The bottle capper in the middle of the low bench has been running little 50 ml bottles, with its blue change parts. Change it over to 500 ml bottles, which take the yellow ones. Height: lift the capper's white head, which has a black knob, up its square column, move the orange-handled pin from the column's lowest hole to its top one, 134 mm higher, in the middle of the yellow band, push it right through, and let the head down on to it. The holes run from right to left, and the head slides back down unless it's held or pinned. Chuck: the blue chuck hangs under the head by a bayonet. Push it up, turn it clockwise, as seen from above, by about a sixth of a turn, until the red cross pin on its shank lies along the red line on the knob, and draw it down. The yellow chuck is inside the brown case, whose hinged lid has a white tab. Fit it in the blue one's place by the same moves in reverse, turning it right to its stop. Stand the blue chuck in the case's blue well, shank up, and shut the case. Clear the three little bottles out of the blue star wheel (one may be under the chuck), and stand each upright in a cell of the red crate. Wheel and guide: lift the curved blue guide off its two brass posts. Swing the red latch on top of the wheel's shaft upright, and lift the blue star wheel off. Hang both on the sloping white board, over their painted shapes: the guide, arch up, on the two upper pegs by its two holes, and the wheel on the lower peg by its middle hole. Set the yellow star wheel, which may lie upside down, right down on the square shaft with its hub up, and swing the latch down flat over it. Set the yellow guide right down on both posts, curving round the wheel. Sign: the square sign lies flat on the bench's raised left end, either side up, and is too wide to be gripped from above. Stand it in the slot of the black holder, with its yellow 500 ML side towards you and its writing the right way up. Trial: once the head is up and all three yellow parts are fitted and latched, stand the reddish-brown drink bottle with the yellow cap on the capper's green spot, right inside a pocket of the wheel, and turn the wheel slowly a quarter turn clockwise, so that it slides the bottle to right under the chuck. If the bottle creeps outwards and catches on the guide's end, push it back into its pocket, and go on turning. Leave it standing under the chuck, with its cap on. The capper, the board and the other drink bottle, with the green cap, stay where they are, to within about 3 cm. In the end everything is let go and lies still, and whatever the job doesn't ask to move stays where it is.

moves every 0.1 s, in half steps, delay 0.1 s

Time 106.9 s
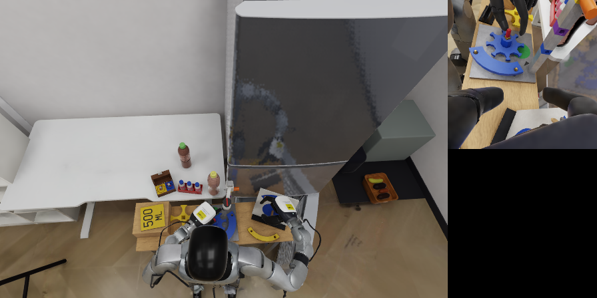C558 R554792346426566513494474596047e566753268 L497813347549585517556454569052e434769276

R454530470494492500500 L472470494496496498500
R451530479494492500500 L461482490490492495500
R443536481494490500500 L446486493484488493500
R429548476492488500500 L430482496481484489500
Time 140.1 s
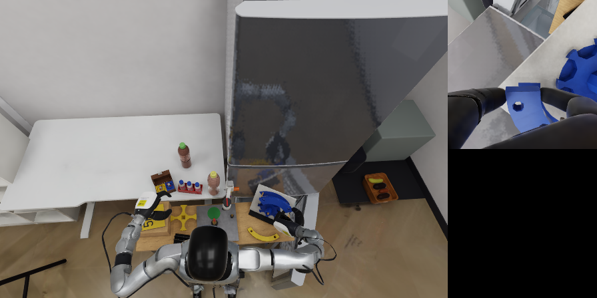C558 R585796350533544583423564496038e574731283 L441784353570568522492477597054e416745265

hold
hold
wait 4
R498500494
R497498488
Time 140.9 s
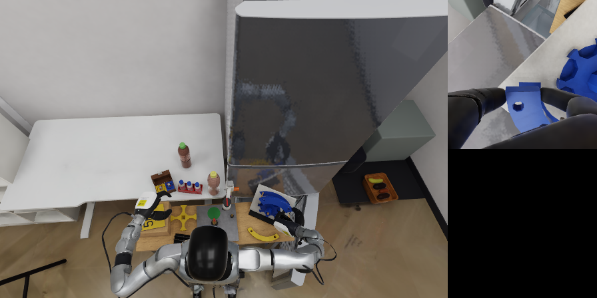C558 R585796350533544584423564496038e574731283 L441784353570568522492477597054e416745265

R495498484
R502520462486502499490
R508530460482504499490
R508534462482504499490
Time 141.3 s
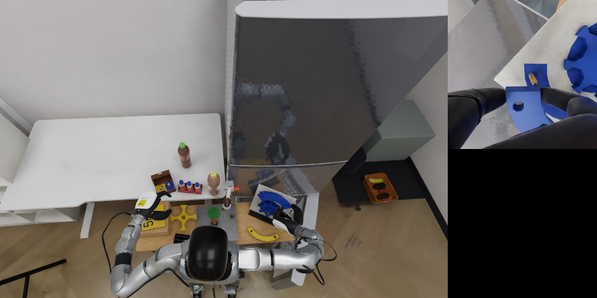C558 R583790352531537587423563501038e574730283 L441784353570568522492477597054e416745265

R512536465482504499490
R512536465482504497490
R514534465482504497490
R512536465482502497490
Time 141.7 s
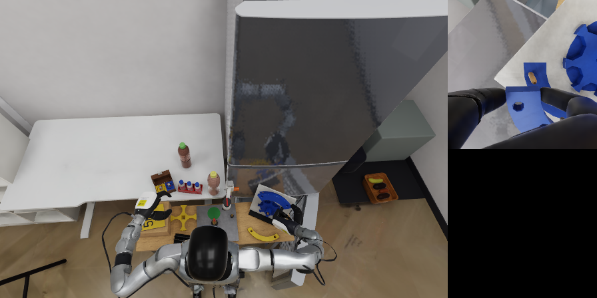C558 R583790352532538587422563501038e574729283 L441784353570568522492477597054e416745265

R508530471484500497490
R507520480490500499490
R503512488494500498490
R504504494
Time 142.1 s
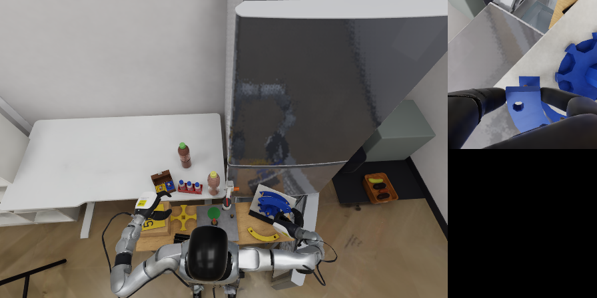C558 R584794348532543584423564497038e574729283 L441784353570568522492477597054e416745265

hold
hold
hold
R496502504504502502490
R492506506508502504490
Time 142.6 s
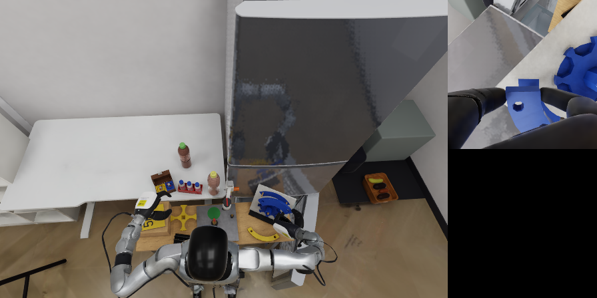C558 R584795347533544584423564497038e574729282 L441784353570568522492477597055e416745265

R489510511510504503490
R490506507508502504490
R490506507508502502490
R488508507508502504490
